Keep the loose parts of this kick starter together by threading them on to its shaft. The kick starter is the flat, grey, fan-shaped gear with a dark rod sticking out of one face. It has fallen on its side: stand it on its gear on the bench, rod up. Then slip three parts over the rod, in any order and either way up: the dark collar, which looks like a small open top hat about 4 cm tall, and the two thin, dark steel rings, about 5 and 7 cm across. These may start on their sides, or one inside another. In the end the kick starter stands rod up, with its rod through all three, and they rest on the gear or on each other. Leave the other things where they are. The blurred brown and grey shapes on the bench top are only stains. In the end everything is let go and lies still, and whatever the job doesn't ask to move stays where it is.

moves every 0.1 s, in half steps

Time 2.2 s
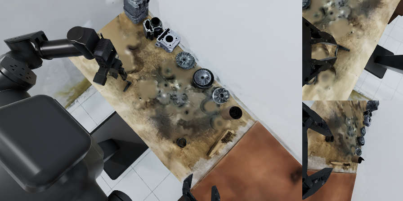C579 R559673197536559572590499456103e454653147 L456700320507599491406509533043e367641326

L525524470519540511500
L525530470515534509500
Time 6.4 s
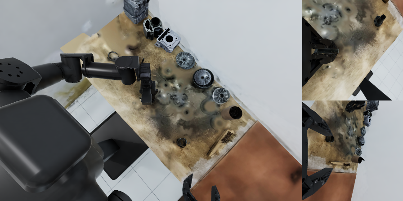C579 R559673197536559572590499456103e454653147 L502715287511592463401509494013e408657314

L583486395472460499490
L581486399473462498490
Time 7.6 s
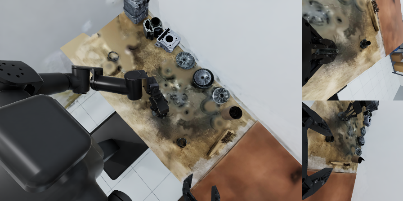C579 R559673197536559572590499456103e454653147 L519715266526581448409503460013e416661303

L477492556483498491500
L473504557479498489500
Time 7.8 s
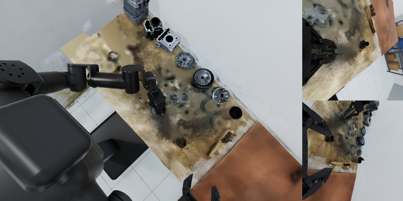C579 R559673197536559572590499456103e454653147 L517713272530575441408505460013e411661306

L475514550479496489500e457496526
L480516539478496492500e468496520
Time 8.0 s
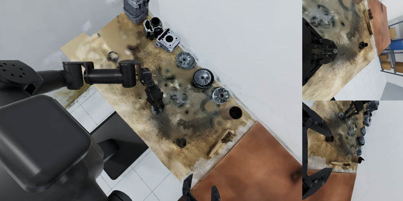C579 R559673197536559572590499456103e454653147 L515714275534568435409506459013e407661308

L487514525488498497527
L494508515497498500527
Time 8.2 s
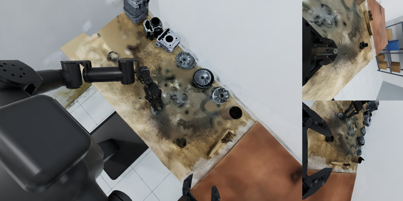C579 R559673197536559572590499456103e454653147 L514715277534566433409505458019e406660309

L498500504500498500520
L498500504500498500508
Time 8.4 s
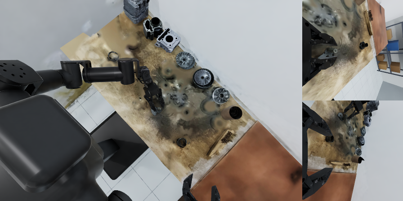C579 R559673197536559572590499456103e454653147 L513715277534566433409505458038e406660309

L501500504
L501500504
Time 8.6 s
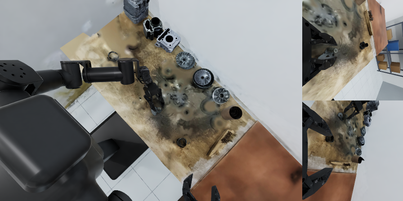C579 R559673197536559572590499456103e454653147 L513715278535566433410505458039e406661309

hold
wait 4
R495514509491494502467 L498478507
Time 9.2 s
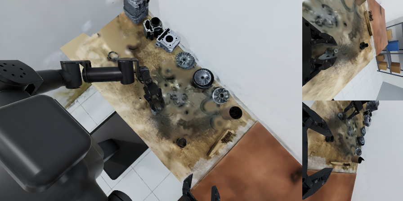C579 R559674198536560572590498456101e454653147 L513714278535566433410505457039e405660309

R490528520484488505467 L493456513
R478554540471476508472 L481436528
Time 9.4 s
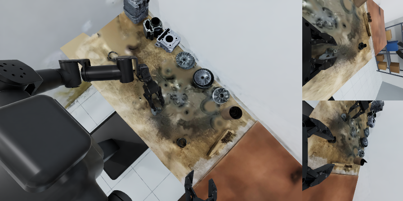C579 R558678200531566569592497461078e457651143 L512709279535566433410505457039e404660311

R471574553457468510487e570452430 L471428541
R462592568450462514500e613444430 L443442567
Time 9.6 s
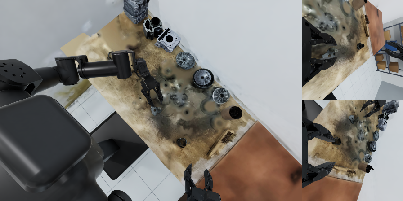C579 R557683204524574563595495469071e462648139 L510703283535566433410505458039e402659313

R457604572445458515500 L422458586
R459600570451460515500 L411478595
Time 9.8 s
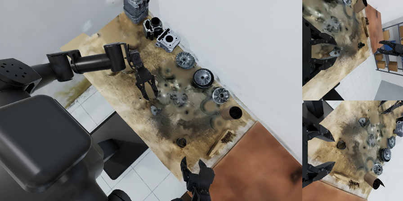C579 R552697212510588546599497486071e481642133 L501697293535565433409505458039e393656318

R466594564459464512500 L412488589
R480572546472478507500 L430496567e449486512
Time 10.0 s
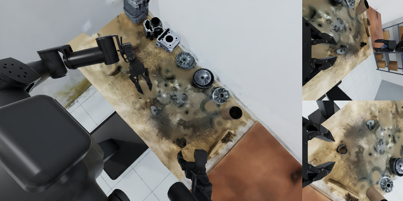C579 R549706217502594534600499497071e494639135 L493696301535565433410506458039e387654320

R491552530485488504500 L451500548e467490506
R498526517496494501500 L476502521
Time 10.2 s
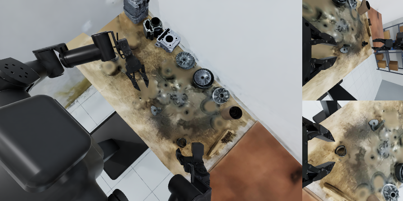C579 R548710219500595531600500500071e499639137 L489695305535566433410506457039e384653321

R501508504 L489504509
L496502498
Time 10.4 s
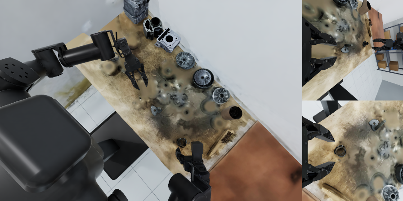C579 R548710220499595531600500501071e499639138 L489696306535566434410505457039e383652321

L498502497
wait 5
R499516518
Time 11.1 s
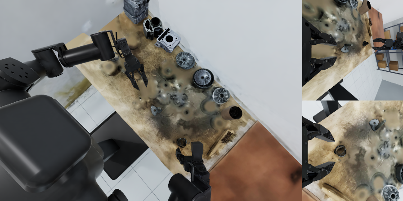C579 R548711220500595530600500501071e500640138 L488696306535566433410505457039e383653321

R497530535
R495544539
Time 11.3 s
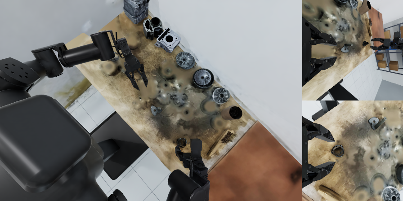C579 R548715224500595530600500501071e501642141 L488696306535566433410505457039e383653321

R500550536
R501540524
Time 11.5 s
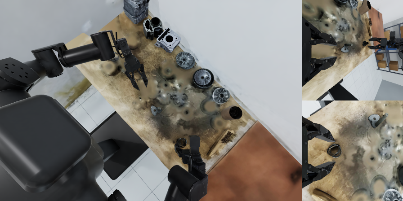C579 R548720226500595530600500501071e501644143 L488696306535566433410505457039e383653321

R502528519
R503514510500500500460
